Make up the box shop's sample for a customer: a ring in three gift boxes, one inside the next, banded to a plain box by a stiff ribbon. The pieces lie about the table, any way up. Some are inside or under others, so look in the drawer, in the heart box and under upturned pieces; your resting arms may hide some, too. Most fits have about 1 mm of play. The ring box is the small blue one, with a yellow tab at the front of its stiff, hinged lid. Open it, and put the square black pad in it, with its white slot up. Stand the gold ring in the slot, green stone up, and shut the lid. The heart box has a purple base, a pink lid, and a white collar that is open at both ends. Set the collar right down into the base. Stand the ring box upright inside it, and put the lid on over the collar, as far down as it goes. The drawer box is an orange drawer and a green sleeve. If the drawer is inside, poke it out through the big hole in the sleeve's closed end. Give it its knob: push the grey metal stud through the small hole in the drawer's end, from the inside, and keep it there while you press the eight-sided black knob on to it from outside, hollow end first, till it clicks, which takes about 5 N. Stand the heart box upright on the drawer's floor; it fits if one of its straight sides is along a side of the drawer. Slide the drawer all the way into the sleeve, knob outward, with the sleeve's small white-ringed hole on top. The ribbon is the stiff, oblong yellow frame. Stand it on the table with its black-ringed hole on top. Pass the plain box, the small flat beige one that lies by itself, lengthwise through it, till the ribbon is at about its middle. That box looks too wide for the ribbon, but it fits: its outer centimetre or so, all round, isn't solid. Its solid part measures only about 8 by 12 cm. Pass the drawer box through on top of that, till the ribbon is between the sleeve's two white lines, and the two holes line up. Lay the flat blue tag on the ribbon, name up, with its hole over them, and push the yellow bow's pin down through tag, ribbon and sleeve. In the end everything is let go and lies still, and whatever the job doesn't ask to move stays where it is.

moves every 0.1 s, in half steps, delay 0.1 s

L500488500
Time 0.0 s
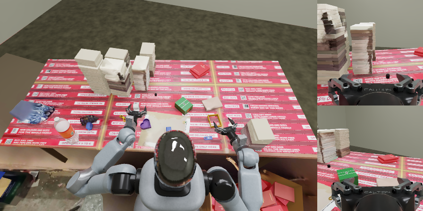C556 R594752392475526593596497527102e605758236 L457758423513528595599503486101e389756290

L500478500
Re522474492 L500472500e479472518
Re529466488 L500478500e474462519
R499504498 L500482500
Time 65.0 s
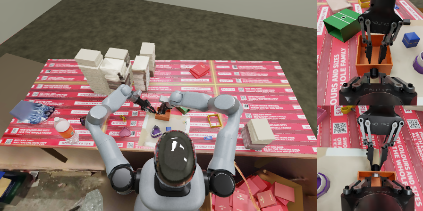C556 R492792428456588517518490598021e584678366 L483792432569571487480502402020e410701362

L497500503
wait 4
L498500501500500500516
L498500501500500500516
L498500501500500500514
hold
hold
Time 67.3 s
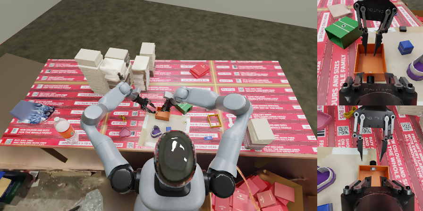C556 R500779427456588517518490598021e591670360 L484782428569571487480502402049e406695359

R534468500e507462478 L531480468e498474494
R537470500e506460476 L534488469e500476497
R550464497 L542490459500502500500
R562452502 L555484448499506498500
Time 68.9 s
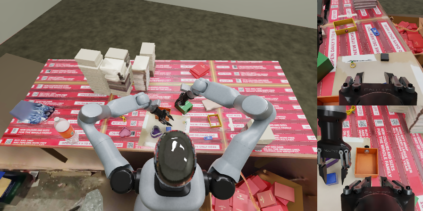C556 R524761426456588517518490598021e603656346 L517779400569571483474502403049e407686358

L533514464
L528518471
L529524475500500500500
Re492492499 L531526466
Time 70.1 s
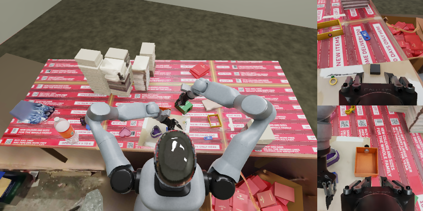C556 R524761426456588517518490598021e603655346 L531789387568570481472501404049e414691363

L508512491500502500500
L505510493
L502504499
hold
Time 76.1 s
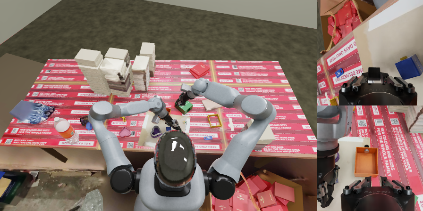C556 R524761426456588517518490598021e603655346 L532786393559578478434562542028e417691365

L500500500522528489490
L502498499521528487490e504480499
L502498499522526489490e514462501
L498498501525528489490
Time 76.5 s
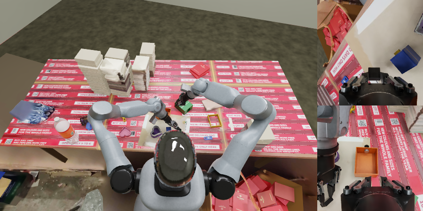C556 R524761426456588517518490598021e603655346 L532786392561576478450558564028e417690365

L500500494522528489490
L502500496522526489490e514470501
L503498495524528488490e520462502
L500500494523530491490
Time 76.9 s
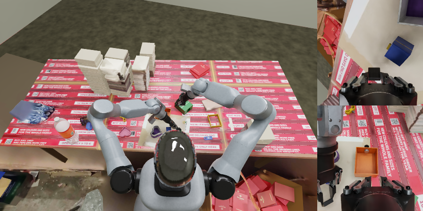C556 R524761426456588517518490598021e603655346 L533785391563575479470548582028e418685365

L502502493523528491490
L506498495525528489490
L506498492522528489490
L506496495522528489490
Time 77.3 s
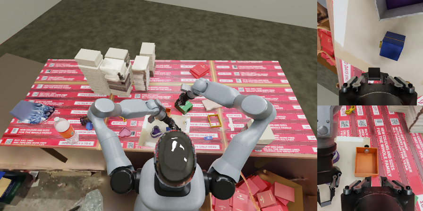C556 R524761426456588517518490598021e603655346 L533785389564574479492534594028e420683365

L508498494522528489490
L508498494524528488490
L508500491524528488490e511490504
L508500488522528489490e514488504
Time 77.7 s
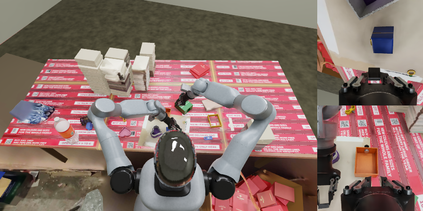C556 R524761426456588517518490598021e603655346 L534785387566572478514517598028e420683365

L507504489520526493490
L508508494519522492490
L505514496510514494490
L502518499503504497490
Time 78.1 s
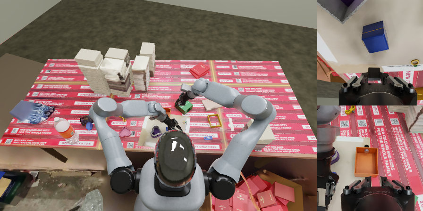C556 R524761426456588517518490598021e603655346 L535786385567571477531502595028e422683366

L502516499
L502514499503502500490
L502512499
L501510502
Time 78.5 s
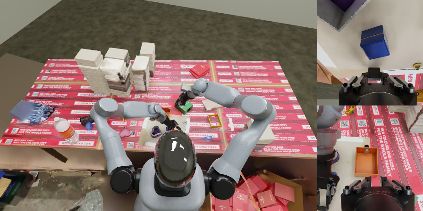C556 R524761426456588517518490598021e603655346 L535789384567571477533500595028e423684367

L501510502
L500508500
hold
hold
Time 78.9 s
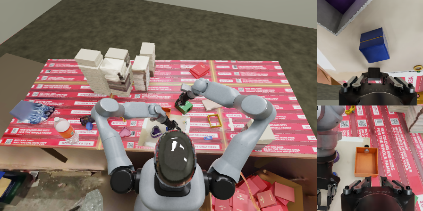C556 R524761426456588517518490598021e603655346 L535791384567571477533500595028e424685367

hold
L500500500500500500516
L500500500500500500516
L500500500500500500514
L502500499500500500505
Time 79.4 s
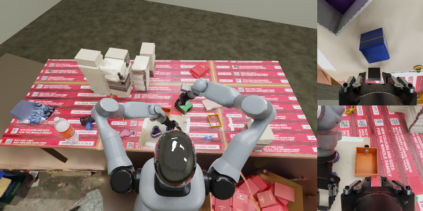C556 R524761426456588517518490598021e603655346 L535791384567571477533500595041e424685367

L502500499
L500500500
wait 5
R499502496500496497535 L493492501
R498504491502492496535 L485484505
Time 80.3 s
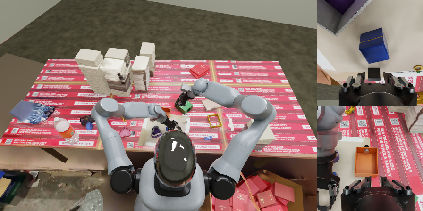C556 R524761426456588517518490598026e602655346 L535791384567571477533500594043e423685367

R495508485503482492525 L465468511
R496512480507476489508 L449456512
R494510484505480490500 L455464509
R496510483503482492500 L453472503
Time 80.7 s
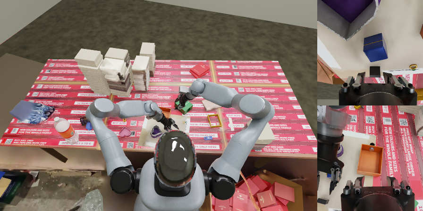C556 R523762424459590515504485599055e600653347 L528785386567571477533500595043e418681363

R496510483505480490500 L440474501
R496512480505478490500 L431470506
R497508487503486495500 L461480504e480478480
R498508488503488495500 L460482502e483478480
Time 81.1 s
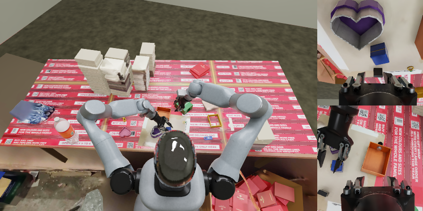C556 R522764421463592513490482598056e597652347 L517780387567571477533500595043e410678357

R498508486503482492500 L443480501
R494510481505478490500 L429478506
R498508488503486495500 L457486502
R498508486502486493500 L457486502
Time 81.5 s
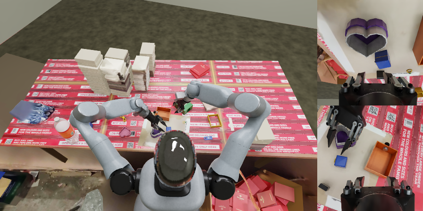C556 R522766418466593512477480595056e595651347 L506777387567571477533500595043e405675352

R499510483505482490500 L442482500
R493510480507478489500 L427480507
R497508487503486495500 L456488506e486488480
R498508488503486495500e497502503 L456490506e487488482
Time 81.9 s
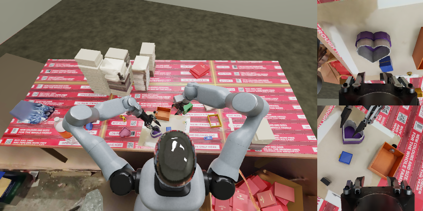C556 R521768415470595511465478591056e592649348 L495774387567571476533501594043e399674346

R500510487505482490500 L442486502
R492512478503478492500 L426484508
R493508485502486493500 L454490508
R497506487502486493500 L454494508
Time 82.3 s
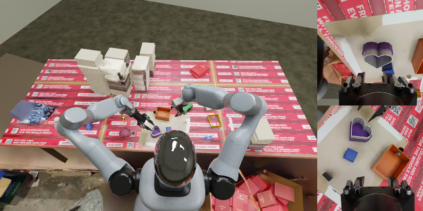C556 R520769413474596510453478585056e591649348 L484772387567571476533501594043e395672341

R497508484505480490500e496500501 L440492504
R496510480505478490500e497502503 L428494508
R489514475507474489500 L446496507
R491518471507468486500 L456498506e491498487
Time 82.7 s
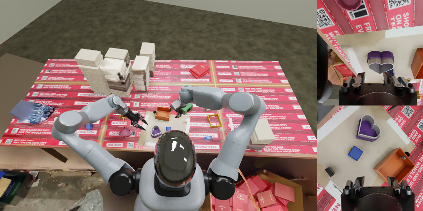C556 R520771411479597511440478577056e589648349 L472771387567571476533501594043e391673337

R488516468507466486500 L475496505
R491516471508466485500e490500503 L491496505
R492516472508466485500e492504506 L501496502
R488518468507468486500
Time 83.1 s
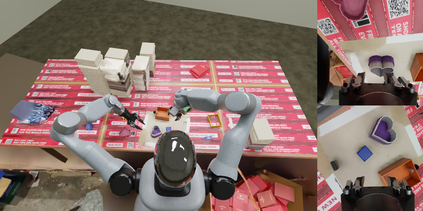C556 R518774405487598513419482556056e584647349 L468771388566571477533500594043e390673335

R488518468507466486500
R488516468508466485500e491504508
R491516471508466485500e498510510
R487518466507466486500
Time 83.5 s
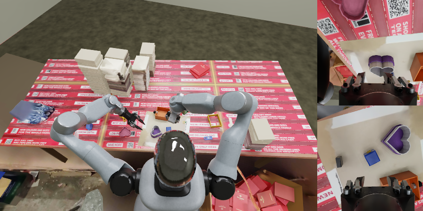C556 R517777401494598517408488536056e581647351 L468771388566571477533500594043e390673335

R490518469507466486500
R489514472507470489500e495512510
R494508481503480492500e513522512
R493510480502484493500
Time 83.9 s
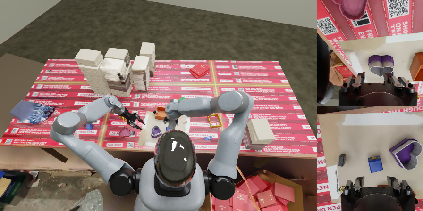C556 R515780396499598521401496513056e579648352 L468771388567571477533500594043e390673335

R494508484505484493500
R496510483505484493500e506518510
R495508485503486495500e514524514
R494510484502486496500
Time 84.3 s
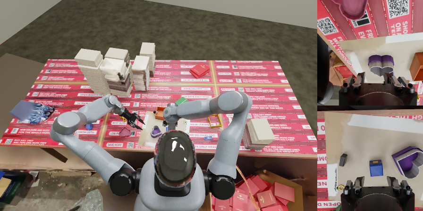C556 R514781394501597524400500503056e579650354 L468771388567571477533500594043e390673335

R494508487503484495500
R497504490502490496500e504514507
R499502496e511514507
hold
